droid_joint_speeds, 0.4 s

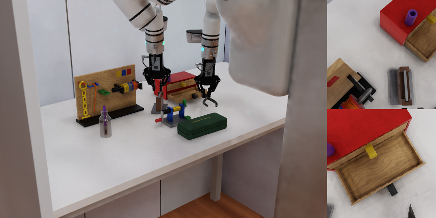R joints 59 101 -130 -63 -121 -77 257, 366 -133 50, 6 -1 -100, -49 -87 -2, 14. L joints -61 -106 114 64 129 77 -185, 416 47 104, 18 -18 -97, -72 -70 0, 17. Camera -631 852 578, 72 -57 -39, -62 -78 0

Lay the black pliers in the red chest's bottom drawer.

[0.08, 0.02, 0.16, 0.25, -0.05, 0.02, 0.49, 1.00, 0.00, 0.00, 0.00, 0.00, 0.00, 0.00, 0.00, 0.75]
